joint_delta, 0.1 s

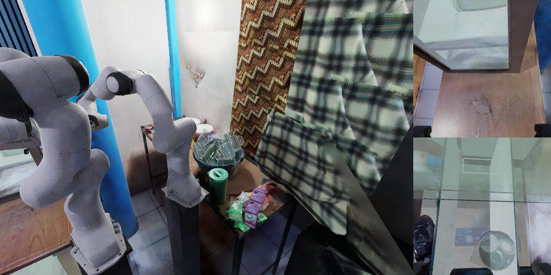R joints 15 34 10 -101 119 130 -11, 650 175 77, 39 91 -13, -3 -12 -99, 76. L joints 13 -29 7 -160 12 154 63, 398 359 135, 35 17 -92, -9 -97 -21, 78. Camera -681 242 590, 63 -61 -47, -69 -72 0

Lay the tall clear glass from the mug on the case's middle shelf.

R495494499490495489502502
